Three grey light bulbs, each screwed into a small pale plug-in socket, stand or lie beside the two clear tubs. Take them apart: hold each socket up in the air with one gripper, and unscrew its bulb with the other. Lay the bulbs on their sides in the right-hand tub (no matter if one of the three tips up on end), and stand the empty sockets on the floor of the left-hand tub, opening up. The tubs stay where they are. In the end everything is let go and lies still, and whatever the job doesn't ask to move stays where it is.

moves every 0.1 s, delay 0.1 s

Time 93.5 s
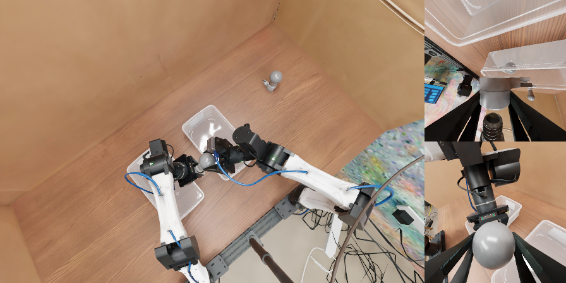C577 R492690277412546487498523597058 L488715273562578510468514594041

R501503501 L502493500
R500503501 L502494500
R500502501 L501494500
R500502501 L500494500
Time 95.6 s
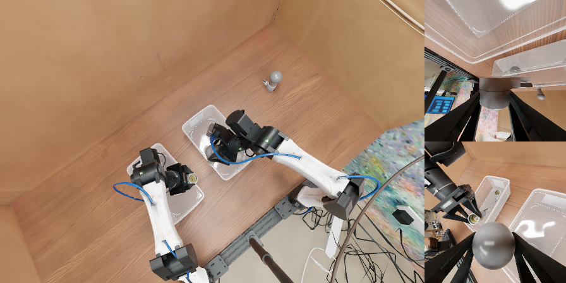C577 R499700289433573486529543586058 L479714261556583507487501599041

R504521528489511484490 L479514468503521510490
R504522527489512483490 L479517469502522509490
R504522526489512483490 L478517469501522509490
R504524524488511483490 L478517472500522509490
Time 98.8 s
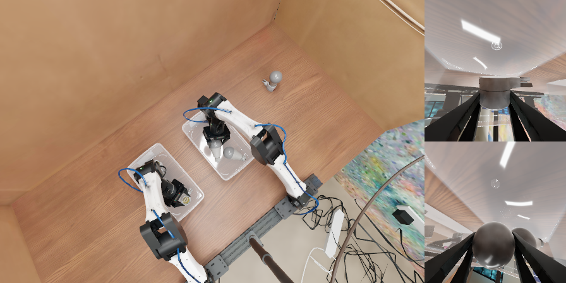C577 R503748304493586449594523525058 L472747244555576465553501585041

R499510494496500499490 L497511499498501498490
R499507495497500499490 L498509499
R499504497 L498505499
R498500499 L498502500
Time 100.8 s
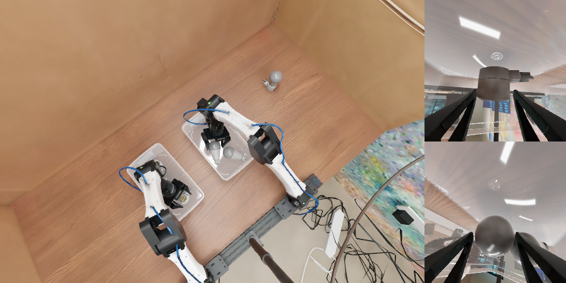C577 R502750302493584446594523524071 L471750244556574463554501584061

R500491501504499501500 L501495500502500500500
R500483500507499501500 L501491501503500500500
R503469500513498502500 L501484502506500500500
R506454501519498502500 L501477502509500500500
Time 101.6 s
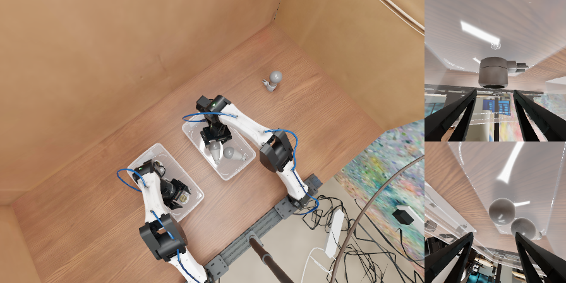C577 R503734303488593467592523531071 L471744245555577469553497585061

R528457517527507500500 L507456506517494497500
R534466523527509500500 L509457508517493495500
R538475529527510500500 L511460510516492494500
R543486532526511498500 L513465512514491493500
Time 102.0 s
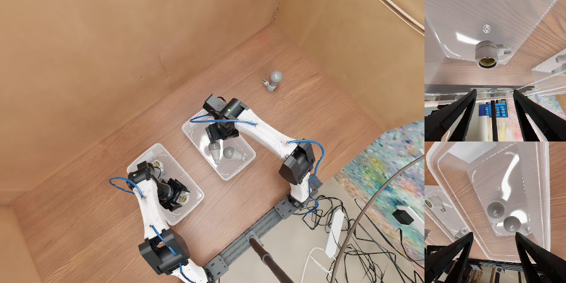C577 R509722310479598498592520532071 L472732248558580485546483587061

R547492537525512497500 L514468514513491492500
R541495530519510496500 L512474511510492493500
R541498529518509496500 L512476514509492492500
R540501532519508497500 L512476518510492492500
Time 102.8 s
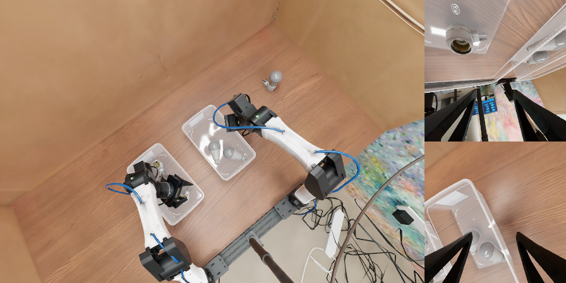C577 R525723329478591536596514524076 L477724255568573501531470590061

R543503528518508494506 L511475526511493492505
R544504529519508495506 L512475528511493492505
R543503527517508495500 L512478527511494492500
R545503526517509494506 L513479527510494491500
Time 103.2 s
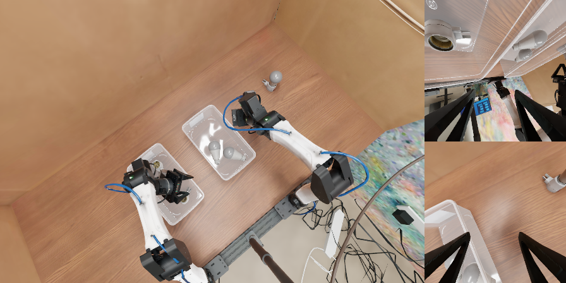C577 R534726339481582553598510519081 L479720261572569511523462590066

R544503527518509494506 L513479527509494490500
R543503523516509494500 L512480526509494491500
R545503523515510494506 L512482526508494490507
R546502524516510494506 L511482526508494489507
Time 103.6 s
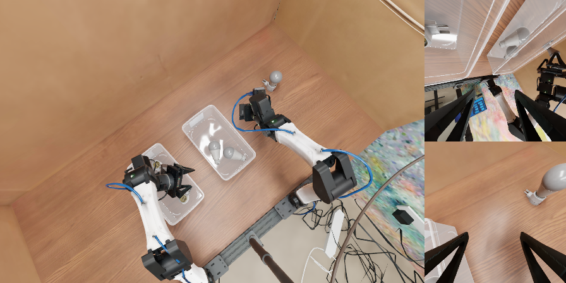C577 R543727349485571569599507514089 L481715267575563519515456588069

R545504522515510494500 L511482526508495490500
R547508520514510493500 L511482526507495489500
R547512520513511493500 L511481526507495489500
R546517518510511492500 L510482525507495489500
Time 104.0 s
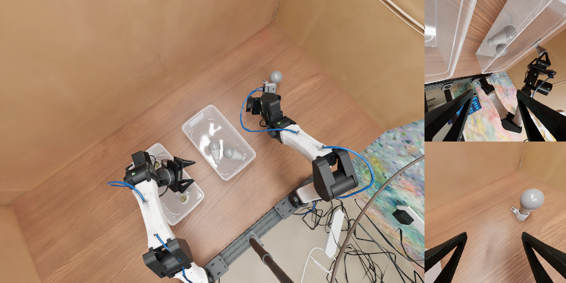C577 R555725360492552585600506506092 L482711275578556528506449586072

R542518514507510492500 L509482523507496489500
R537515510506509493500 L509483520506497490500
R533512507505508494500 L508485517506498491500
R530512504504507495500 L508486514505499492500
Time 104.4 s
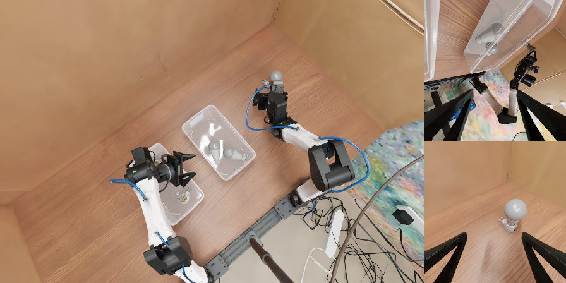C577 R562726366498543590600503501092 L483709279580551532500447585072

R526512502502507495500 L507487513505499493500
R524512500501507496500 L506489512505499494500
R522511499501506496500 L506490510505500495500
R522510499501506496500 L506490510504500495500
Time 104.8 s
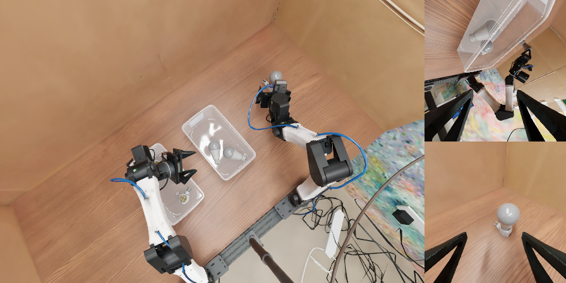C577 R566726368501538592600502498092 L484707281581548534496445584072

R522511499501506496500 L506490510505500495500
R522511499501506497500 L507490510505500495500
R520512498500506497500 L507491508505500495500
R518511496499506497500 L506492506504501495500
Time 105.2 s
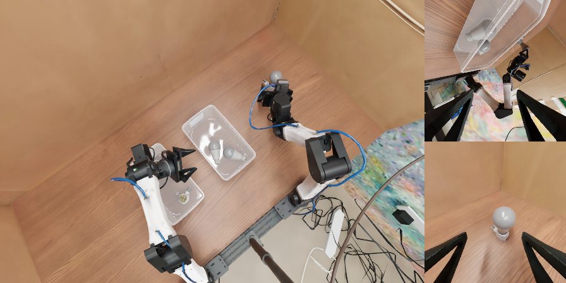C577 R568726370502535594600502497092 L484706283581546536495444583072

R515510495498505497500 L506493504503501496500
R514509494498505497500 L506493505504501497500
R514509494498505497500 L506493504504501497500
R514509494498505497500 L506493503503501496500
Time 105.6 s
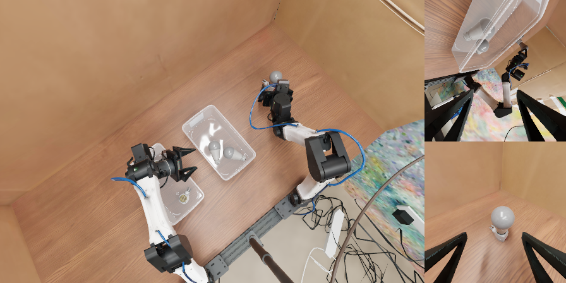C577 R569727370504536593600501496092 L484706283582545536494444583072

R512506496499504498500 L505494503503501497500
R508503498 L503496502502501498500
R504501499 L501498502
hold
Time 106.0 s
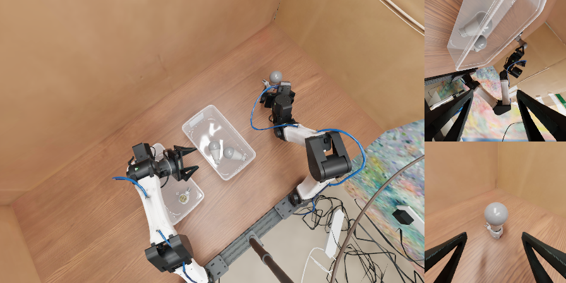C577 R572729369508536593600499492092 L485704284583542537493443582072

hold
hold
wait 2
R501502509
R502503517
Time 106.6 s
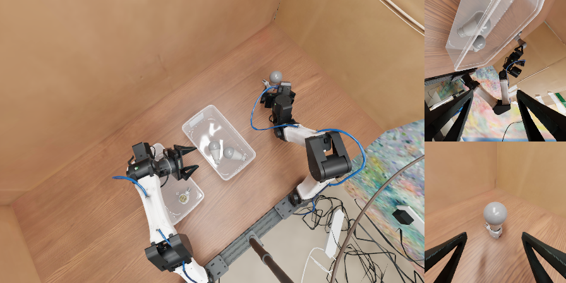C577 R572729369508537593600499492092 L485704284583542537493442581072

R502502527
R498494534503498501500
R496491533503498501500
R495493527502497501500
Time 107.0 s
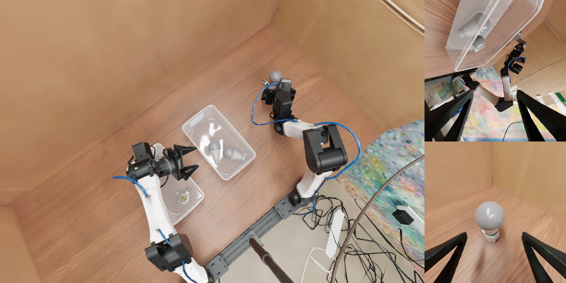C577 R575733376511538592599497489092 L485704284583542537493442581072

R494493523502497502500
R494493521502497502500
R494493519502497502500
R494493517502497501500
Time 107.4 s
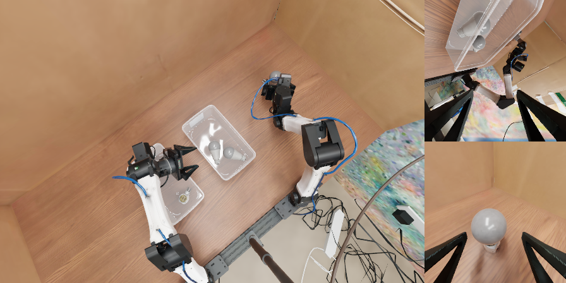C577 R575734381511538592599498489092 L485704284583542537493442581072

R494492516502497501500
R494492516502497501500
R494492515502497501500
R494492513501497501500
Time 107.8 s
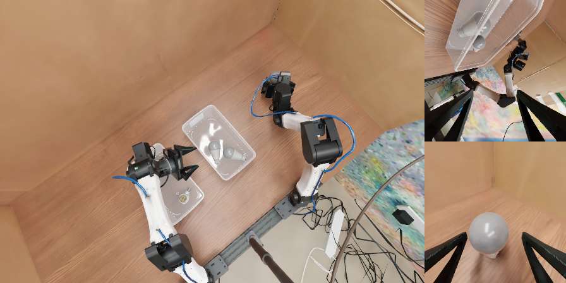C577 R575734383511537592599497489092 L485704284583542537493442581072

R494492511501497502500
R493491509502497502500
R494491509502497502500
R494491508502498502500
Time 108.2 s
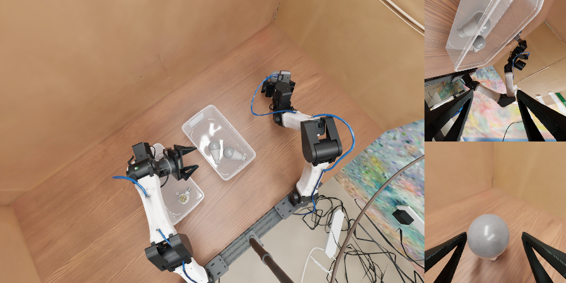C577 R575735384510538592599497490092 L485704284583542537493442581072

R494491508502498502500
R495493506
R496496504
R497499502
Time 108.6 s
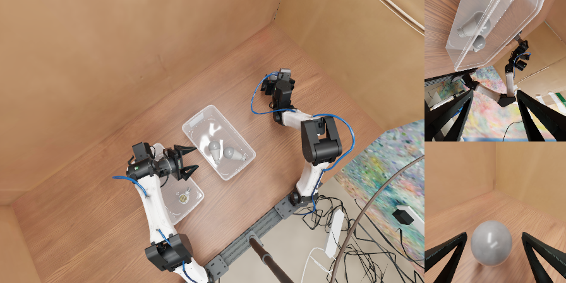C577 R574732386508536593600499491092 L485705284583542537493442581072

hold
hold
hold
R499499500500500500460
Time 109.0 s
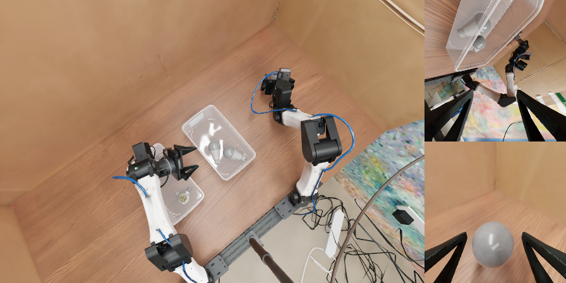C577 R574732386508537593600499492092 L485705284583542537493442581072

R499500500500500500460
R499499500500500500460
R499499500500500500460
R500499500500500500460
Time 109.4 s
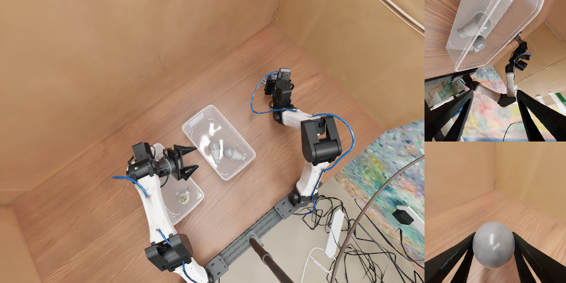C577 R574733386508537593600499492058 L485705284583542537493442581072

R500499500501500500460
R500490499
R499480499
R491467488503498499490
R483454477506496498490
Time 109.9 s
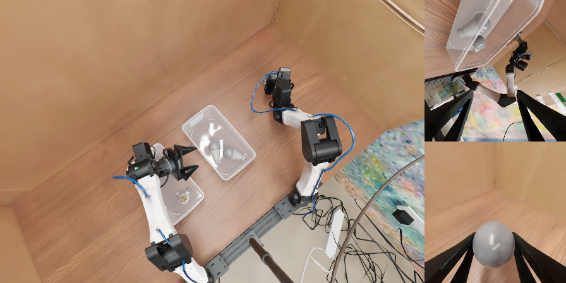C577 R574732386508539592600498492058 L485705284583542537493442581072

R476453467509494498490
R472461462510493497490
R475472460509493496490
R485484468506496496490
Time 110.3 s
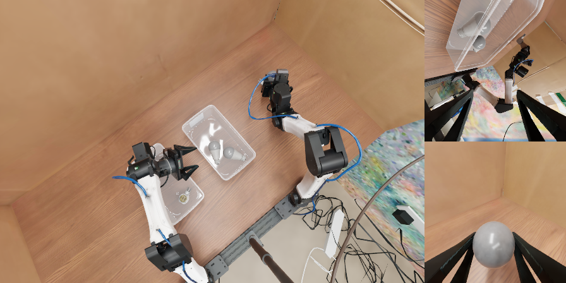C577 R563720375499530595600499501058 L485705284583542537493442581072

R487482468506497496490
R485478465508496496490
R481475460509495496490
R486478468508496496490
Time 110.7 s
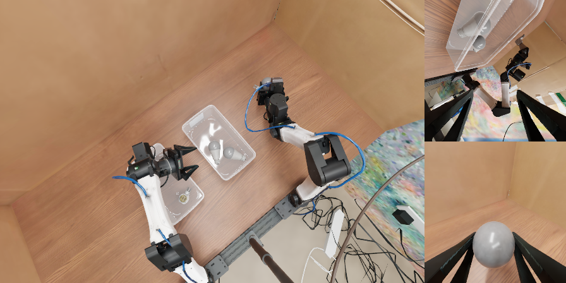C577 R557717367494525597600497507058 L485705284583542537493442581072

R488480467508497496490
R488482464508497496490
R483480459509496496490
R488482468508497497490
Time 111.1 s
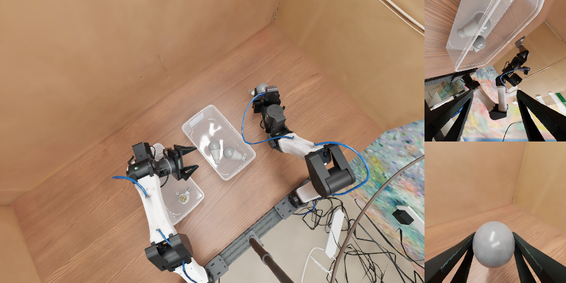C577 R550712357487518598599495514058 L485705284583542537493442581072

R490483467508498497490
R490484464508497497490
R486482459509496496490
R491484467508497497490
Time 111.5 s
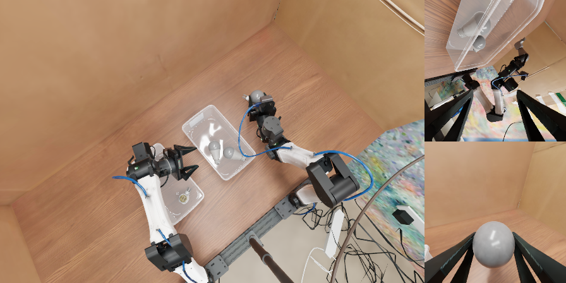C577 R543708347480510598598492520058 L485705284583542537493442581072

R492486467507498497490
R492487465507497497490
R488484459509496497490
R493486468508498497490
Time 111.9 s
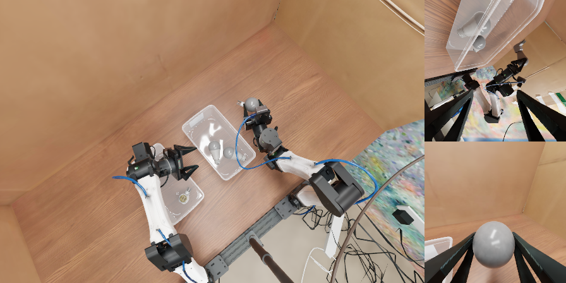C577 R536703337473503596596490527058 L485705284583542537493442581072

R493489468507498496490
R493490465507497497490
R489487460508495497490
R495490468507497497490
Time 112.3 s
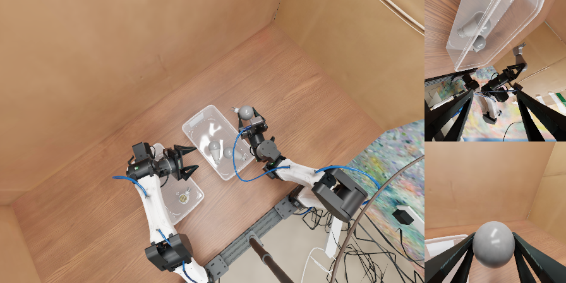C577 R530700327466497594593487533058 L485705284583542537493442581072

R495492469506498497490
R493492466506497497490
R489491460507495497490
R496492469506497498490
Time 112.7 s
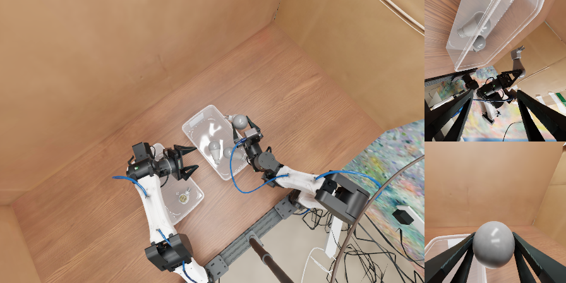C577 R522696315457491590590483541058 L485705284583542537493442581072

R496495470506497497490
R494495467506496497490
R489495462506494497490
R494498471504497497490
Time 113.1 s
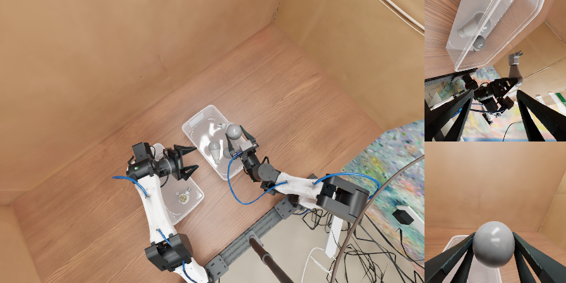C577 R517694305450486586586481547058 L485705284583542537493442581072

R494499472504497496490
R491500470505496496490
R487499465505494496490
R491503473504496495490
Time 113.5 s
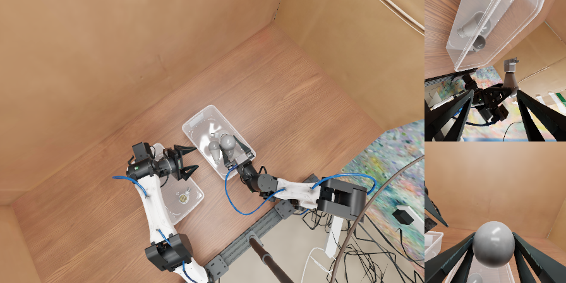C577 R510692293442483580581477554058 L485705284583542537493442581072

R491502477504497496490
R490500480504498497490
R488499480504498497490
R490495483504498499490
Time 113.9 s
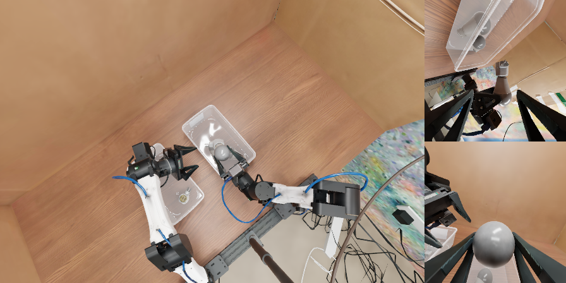C577 R506694286437483576577473558058 L485705284583542537493442581072

R493493486504499500490
R494494489503499499490
R496495492
R497494493502500500490
